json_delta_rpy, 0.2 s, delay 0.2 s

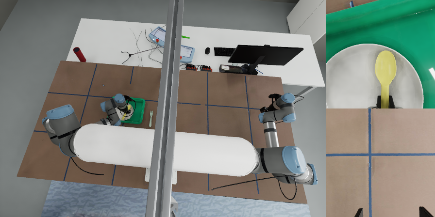R 482 -844 208, 4 -6 -100, 1 -100 6, 87. L 442 385 34, 0 0 -100, -31 -95 0, 15. Camera -144 -1 1610, 39 2 -92, 9 -100 1

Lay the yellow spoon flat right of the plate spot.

{"left": {"position": {"x": 0.0, "y": -0.2, "z": 11.3}, "grip": 0.00}}
